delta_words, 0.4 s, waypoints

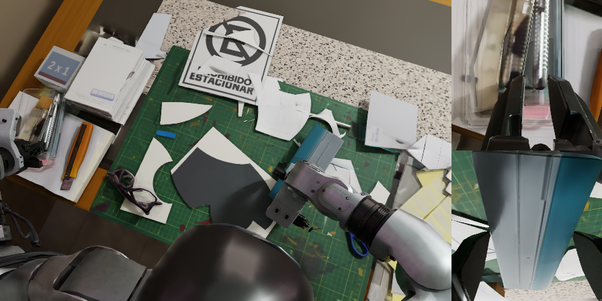R 150 667 142, 14 97 21, -82 0 57, 70. L -398 665 215, 5 84 55, 100 -1 -7, 19. Camera 718, 0 96 29, 100 0 0

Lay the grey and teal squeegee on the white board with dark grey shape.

R left 50 down 1 near 18 ccw 29 close 41 L tipaway 0 close 1
